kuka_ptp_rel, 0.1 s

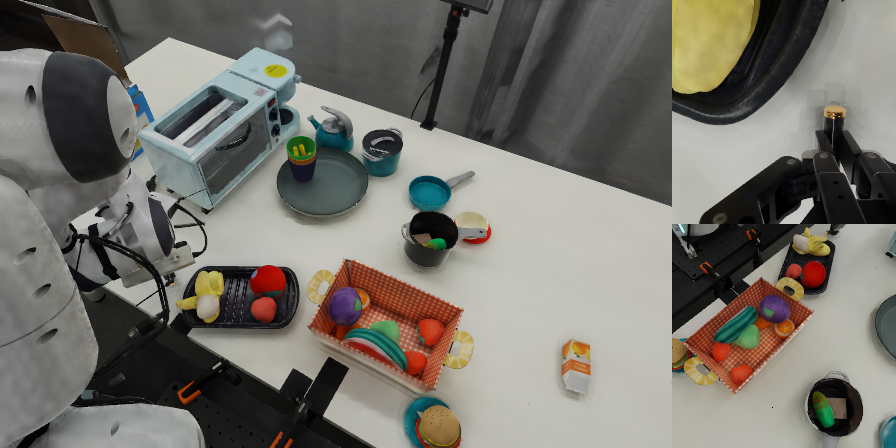R joints 31 25 9 -144 -19 173 4, 328 321 26, 1 6 -100, -80 60 2, 14. Camera 72 -255 871, 53 28 -80, 47 -89 0

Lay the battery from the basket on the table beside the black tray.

PTP_REL {A1 0.21, A2 0.35, A3 -0.25, A4 0.13, A5 -0.10, A6 0.26, A7 0.08}
GRIP(0.0)
